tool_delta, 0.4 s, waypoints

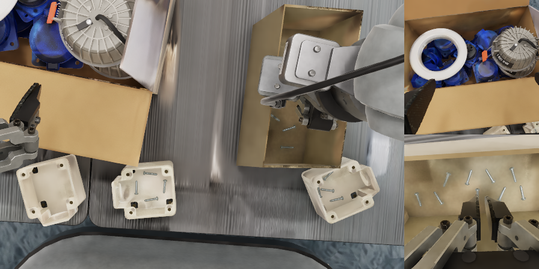R 152 696 21, -6 100 1, 16 0 99, 11. L -166 474 30, 15 81 56, 97 -1 -25, 100. Camera 724, 4 100 -5, 100 -4 0

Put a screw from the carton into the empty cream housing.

R500497511500500500501
